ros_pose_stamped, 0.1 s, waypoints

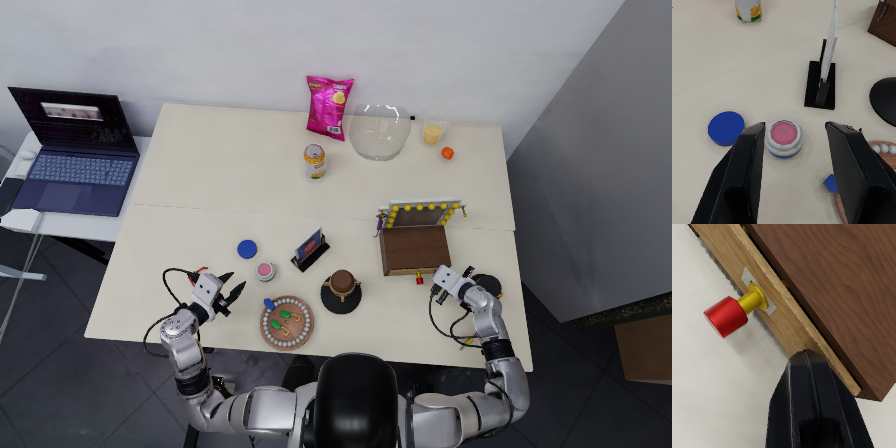R 341 -227 61, 57 43 -70, 80 -49 35, 0. L 258 282 173, 77 -48 -42, -53 -85 0, 34. Camera 56 42 1001, 40 2 -92, 7 -100 1
right_pose: {position: {x: 0.3414, y: -0.2273, z: 0.0605}, orientation: {x: -0.771, y: -0.504, z: -0.388, w: 0.025}}
right_gripper: {position: 0.0000}
left_pose: {position: {x: 0.2575, y: 0.2822, z: 0.1726}, orientation: {x: 0.810, y: -0.231, z: 0.518, w: 0.149}}
left_gripper: {position: 0.0343}

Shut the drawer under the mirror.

right_pose: {position: {x: 0.3595, y: -0.2280, z: 0.0585}, orientation: {x: -0.771, y: -0.508, z: -0.383, w: 0.021}}
left_pose: {position: {x: 0.2577, y: 0.2821, z: 0.1720}, orientation: {x: 0.810, y: -0.232, z: 0.518, w: 0.149}}
left_gripper: {position: 0.0360}
